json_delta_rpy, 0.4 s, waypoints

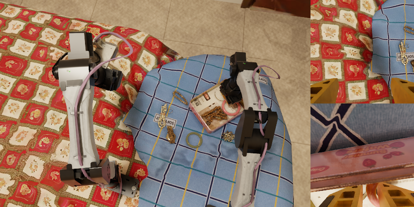R 467 -106 26, -1 0 -100, -71 -70 1, 16. L 271 311 322, 48 -2 -88, -2 -100 1, 58. Camera -68 33 1070, 37 13 -92, 32 -95 0

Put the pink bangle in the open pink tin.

{"right": {"position": {"x": -0.1, "y": -1.2, "z": -6.6}, "rotation": {"roll": 0.0, "pitch": 0.1, "yaw": 0.0}, "grip": 0.24}, "left": {"position": {"x": 0.2, "y": 0.1, "z": 0.0}, "rotation": {"roll": 0.1, "pitch": 0.0, "yaw": 0.0}, "grip": 0.61}}
